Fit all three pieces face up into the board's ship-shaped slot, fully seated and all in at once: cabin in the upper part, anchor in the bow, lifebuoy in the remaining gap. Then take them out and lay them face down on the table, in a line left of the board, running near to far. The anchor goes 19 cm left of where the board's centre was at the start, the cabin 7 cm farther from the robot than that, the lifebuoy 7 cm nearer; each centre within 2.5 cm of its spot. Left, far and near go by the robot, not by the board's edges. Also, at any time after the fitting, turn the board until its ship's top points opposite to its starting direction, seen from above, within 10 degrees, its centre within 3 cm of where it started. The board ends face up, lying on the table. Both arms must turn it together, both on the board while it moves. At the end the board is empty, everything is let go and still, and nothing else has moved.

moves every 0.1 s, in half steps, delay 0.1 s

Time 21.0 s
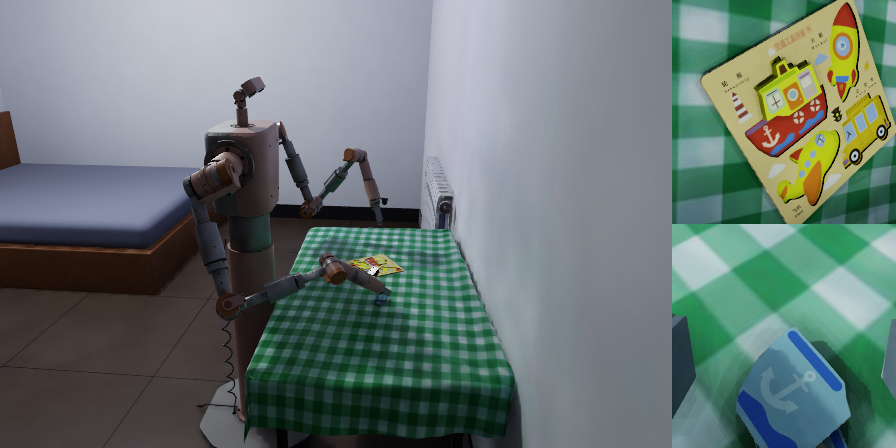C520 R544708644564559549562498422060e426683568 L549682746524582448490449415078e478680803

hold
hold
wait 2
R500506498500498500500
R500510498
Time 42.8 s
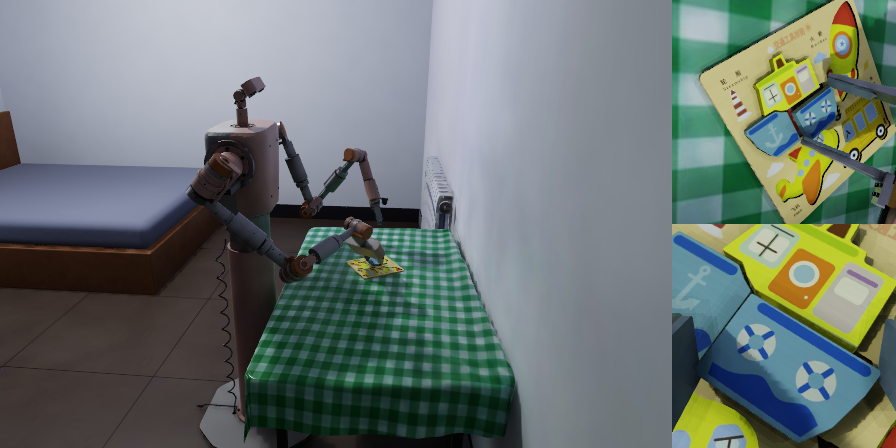C520 R543713719537573557582503443057e467675612 L549682746524582448490449415078e478680803

R507500511
R505500508
Re507494493
Re507496491
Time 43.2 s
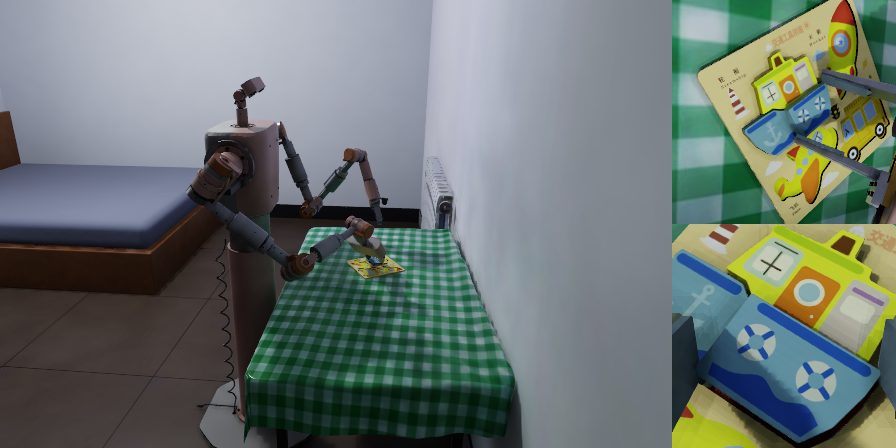C520 R544713721537573557582503443057e468674613 L549682746524582448490449415078e478680803

hold
hold
hold
R499500494
R499502488
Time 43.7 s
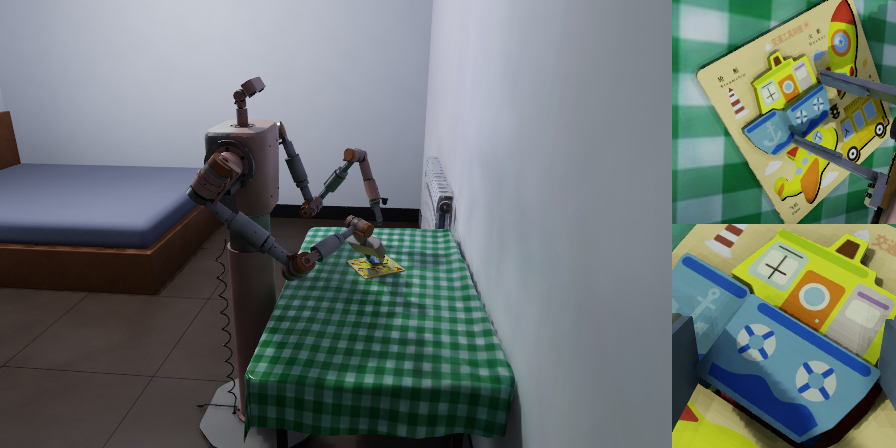C520 R544713720537573557582503443057e469673613 L549682746524582448490449415078e478680803

R498502486
R499502490
R499506494
R500510496
